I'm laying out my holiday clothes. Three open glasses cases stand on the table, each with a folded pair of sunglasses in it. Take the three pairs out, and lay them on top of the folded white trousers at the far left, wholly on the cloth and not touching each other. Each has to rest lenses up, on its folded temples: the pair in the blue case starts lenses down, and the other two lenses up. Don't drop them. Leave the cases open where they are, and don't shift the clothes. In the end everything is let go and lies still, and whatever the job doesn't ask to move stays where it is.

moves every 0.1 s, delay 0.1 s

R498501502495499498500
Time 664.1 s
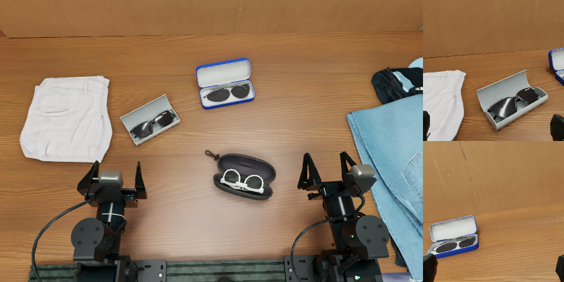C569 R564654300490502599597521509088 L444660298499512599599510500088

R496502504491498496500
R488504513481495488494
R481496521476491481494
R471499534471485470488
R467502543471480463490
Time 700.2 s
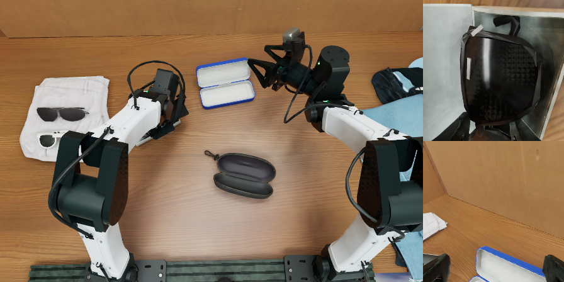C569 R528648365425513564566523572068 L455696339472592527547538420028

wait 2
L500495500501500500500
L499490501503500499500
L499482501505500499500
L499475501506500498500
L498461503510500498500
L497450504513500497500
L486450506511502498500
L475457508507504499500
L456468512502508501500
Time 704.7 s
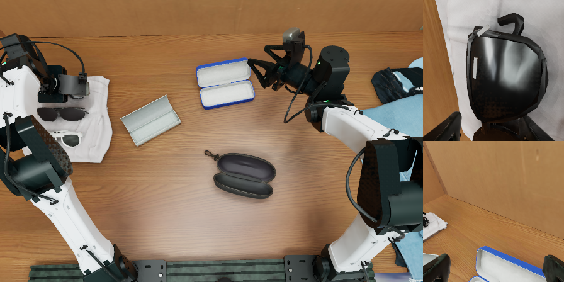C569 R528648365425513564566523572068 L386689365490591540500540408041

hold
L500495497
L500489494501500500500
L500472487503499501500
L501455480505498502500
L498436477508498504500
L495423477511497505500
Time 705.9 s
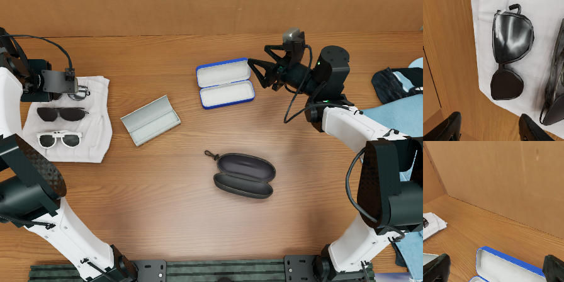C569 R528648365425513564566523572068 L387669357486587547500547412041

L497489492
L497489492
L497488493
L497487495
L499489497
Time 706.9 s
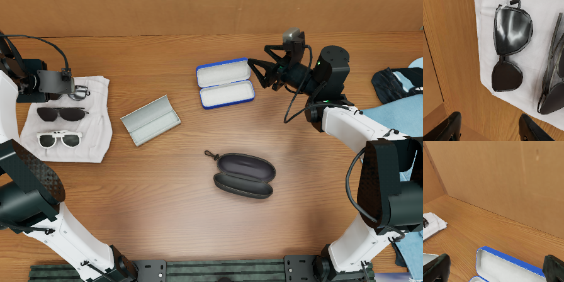C569 R528648365425513564566523572068 L386666355484586548501549413041

L500503500
L500503500
L500503500
L500503500
L500503500
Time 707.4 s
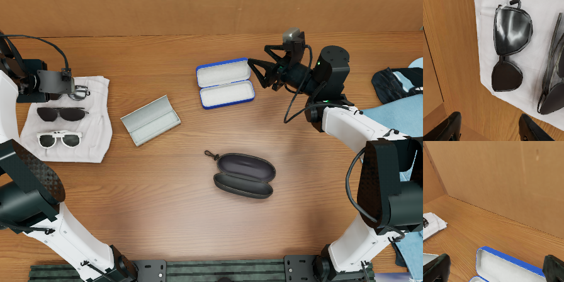C569 R528648365425513564566523572068 L386666355484586548501549413041

L500502500
L500502500
L500502500
hold
L500502500
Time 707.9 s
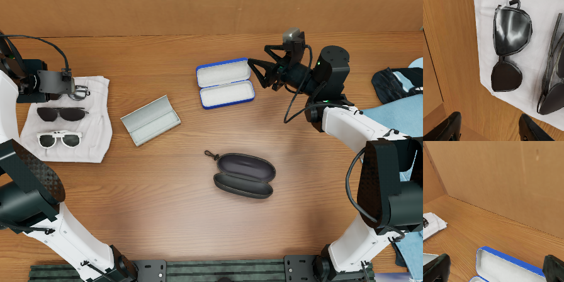C569 R528648365425513564566523572068 L386666355484586548501549413041

L500502500
hold
hold
hold
hold
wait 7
done
